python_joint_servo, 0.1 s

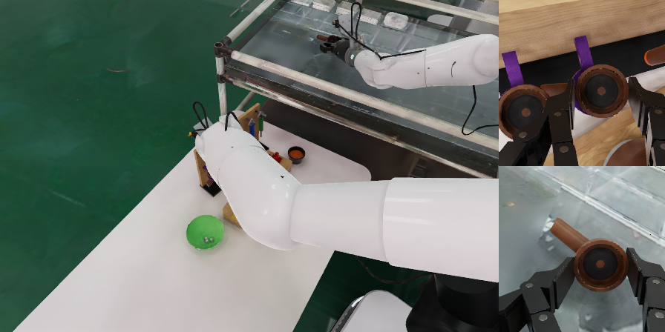R joints 65 -63 -61 51 -26 56 9, 638 -557 233, 70 -62 -36, -63 -77 12, 40. L joints -85 75 63 -38 103 48 -90, 607 53 129, 39 -40 -83, -26 -91 31, 40. Camera 135 486 928, 40 -46 -79, -75 -66 0
right.servo_j([1.137, -1.098, -1.058, 0.885, -0.460, 0.986, 0.158])
right.gripper.move(0.040)
left.servo_j([-1.485, 1.304, 1.105, -0.669, 1.800, 0.841, -1.577])
left.gripper.move(0.040)

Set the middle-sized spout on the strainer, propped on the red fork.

right.gripper.move(0.036)
left.servo_j([-1.486, 1.303, 1.110, -0.682, 1.807, 0.840, -1.584])
left.gripper.move(0.053)
